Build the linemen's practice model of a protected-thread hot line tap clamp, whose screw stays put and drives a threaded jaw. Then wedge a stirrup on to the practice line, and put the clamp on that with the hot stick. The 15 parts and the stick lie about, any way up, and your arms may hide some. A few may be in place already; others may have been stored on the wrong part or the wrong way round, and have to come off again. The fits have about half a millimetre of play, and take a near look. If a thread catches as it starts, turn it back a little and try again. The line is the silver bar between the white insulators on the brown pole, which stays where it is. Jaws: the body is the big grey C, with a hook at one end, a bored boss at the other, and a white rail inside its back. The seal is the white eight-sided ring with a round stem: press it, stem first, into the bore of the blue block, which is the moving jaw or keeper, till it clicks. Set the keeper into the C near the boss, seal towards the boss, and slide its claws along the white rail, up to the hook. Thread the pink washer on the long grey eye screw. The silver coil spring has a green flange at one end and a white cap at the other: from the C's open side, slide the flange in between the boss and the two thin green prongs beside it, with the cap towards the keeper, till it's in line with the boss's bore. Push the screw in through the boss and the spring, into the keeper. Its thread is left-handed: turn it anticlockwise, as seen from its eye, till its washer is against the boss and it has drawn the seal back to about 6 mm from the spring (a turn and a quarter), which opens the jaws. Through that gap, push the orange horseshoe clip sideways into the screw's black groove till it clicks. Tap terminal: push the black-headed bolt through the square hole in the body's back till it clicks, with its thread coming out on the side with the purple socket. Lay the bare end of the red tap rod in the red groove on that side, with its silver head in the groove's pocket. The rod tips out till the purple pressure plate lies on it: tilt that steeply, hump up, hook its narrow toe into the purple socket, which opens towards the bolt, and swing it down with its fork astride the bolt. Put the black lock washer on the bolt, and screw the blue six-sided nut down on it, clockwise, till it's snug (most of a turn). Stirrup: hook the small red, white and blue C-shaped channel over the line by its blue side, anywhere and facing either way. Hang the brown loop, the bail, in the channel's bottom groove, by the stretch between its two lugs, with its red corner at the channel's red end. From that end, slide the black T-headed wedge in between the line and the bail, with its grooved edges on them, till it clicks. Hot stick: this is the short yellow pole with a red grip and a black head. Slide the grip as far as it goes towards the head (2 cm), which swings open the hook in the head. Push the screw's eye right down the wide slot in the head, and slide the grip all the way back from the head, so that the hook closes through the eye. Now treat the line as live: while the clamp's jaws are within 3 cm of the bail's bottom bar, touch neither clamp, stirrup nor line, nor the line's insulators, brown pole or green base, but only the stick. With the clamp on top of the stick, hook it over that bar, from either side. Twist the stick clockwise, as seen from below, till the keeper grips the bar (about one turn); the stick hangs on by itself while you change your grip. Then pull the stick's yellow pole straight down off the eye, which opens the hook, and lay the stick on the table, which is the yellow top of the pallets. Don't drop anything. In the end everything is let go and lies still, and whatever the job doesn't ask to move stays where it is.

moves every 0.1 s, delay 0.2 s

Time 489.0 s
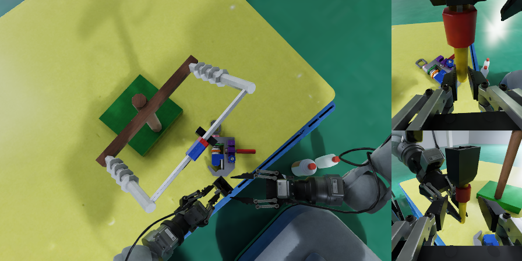C579 R517685250403524505506504600049e639613301 L511704252564550558567501426016e471639123

R522499522
R513499514e531499491
R510498512e529502490
R511497512
R511498513
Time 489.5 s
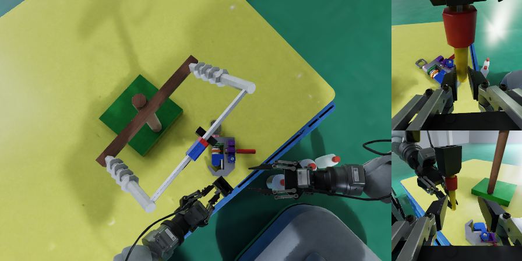C579 R528685256403524504505504600049e655609297 L512704252564550558567501426016e471639123

R509499511
R506499508
R505499507
R506498507e517503492
R506499507e519504491
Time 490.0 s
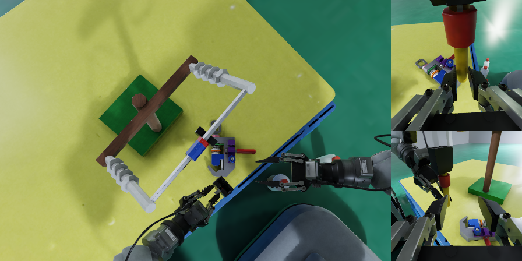C579 R532684260403524504505504600049e664608293 L512704252564550558567501426016e471639123

R505498507
R503498505
R501498504
R500499502
hold
